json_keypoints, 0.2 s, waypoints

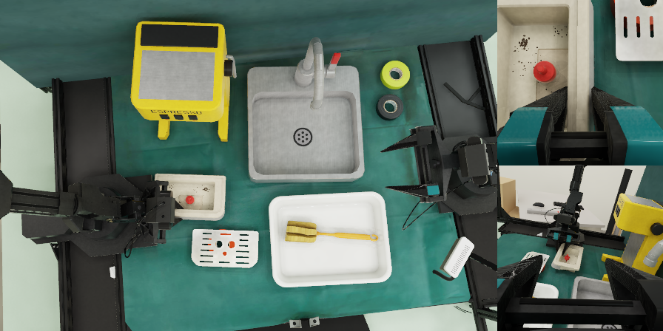R -2 -181 303, -1 100 1, 99 1 12, 67. L -18 281 24, -6 -63 -77, -99 13 -3, 20. Camera -130 118 1218, 18 -2 -98, -11 -99 0
{"right": {"points": [-0.3, -300.5, 301.5, -44.8, -180.9, 298.0, 41.8, -180.2, 308.1]}, "left": {"points": [-11.4, 356.8, 116.6, -38.1, 283.2, 23.5, 1.5, 278.2, 24.7]}}

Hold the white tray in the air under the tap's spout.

{"right": {"points": [-0.4, -300.5, 301.6, -43.7, -180.9, 298.5, 40.6, -180.2, 308.2]}, "left": {"points": [-11.5, 356.8, 116.6, -28.2, 281.9, 23.8, -8.4, 279.4, 24.4]}}
